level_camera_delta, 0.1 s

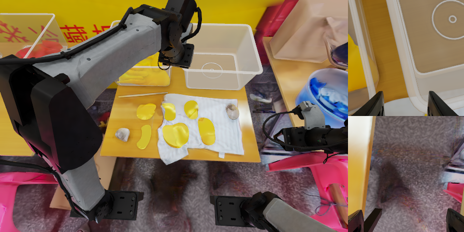R 369 471 153, -5 93 37, 99 1 10, 75. L 14 381 408, 19 84 51, 96 -5 -28, 40. Camera 547, -2 90 44, 100 2 0

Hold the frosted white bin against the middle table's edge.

R500500500500500500501 L504491519502484495501
